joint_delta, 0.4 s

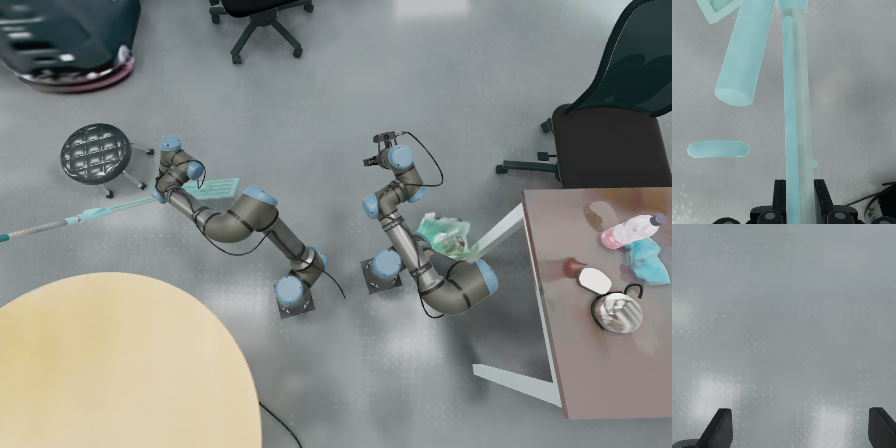R joints -73 -55 -111 -78 82 16, 377 -276 612, 48 -2 -87, -3 -100 1, 87. L joints -53 -123 -75 -71 122 88, 561 643 376, -29 41 -87, -77 -64 -4, 20. Camera -284 89 1960, 31 -9 -95, -27 -96 0

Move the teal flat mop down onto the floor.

L452589389579467657480
